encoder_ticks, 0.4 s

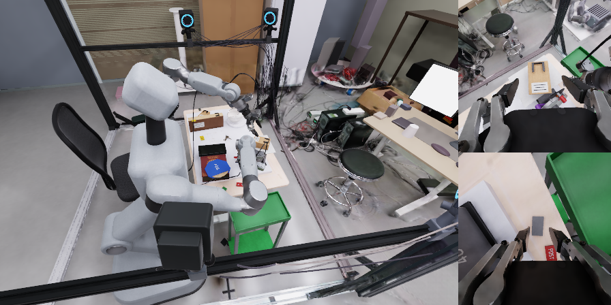R joints 8 85 -59 80 148 16 87, 474 95 27, 17 -7 -98, -48 -88 -3, 42. L joints -77 -21 113 -108 -100 41 4, 539 260 261, 50 -32 -80, -54 -84 0, 84. Camera 126 -650 1070, 17 68 -71, 97 -23 1
2138,3013,1379,2959,3731,2230,3036,42,1169,1806,3329,815,906,2511,2090,84

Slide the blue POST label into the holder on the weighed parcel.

2159,3037,1343,2924,3744,2266,3034,43,1169,1806,3329,815,906,2511,2090,84
